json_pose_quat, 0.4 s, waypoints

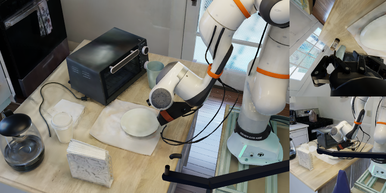R 377 -76 133, 14 -77 -62, 76 49 -43, 70. Camera 153 940 1038, 22 -72 -66, -96 -30 1
{"arm": {"position": [0.377, -0.076, 0.133], "rotation": [0.239, 0.351, 0.830, -0.362], "gripper": 0.070}}

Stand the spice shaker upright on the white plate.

{"arm": {"position": [0.363, -0.162, 0.122], "rotation": [0.294, 0.563, 0.727, -0.262], "gripper": 0.076}}
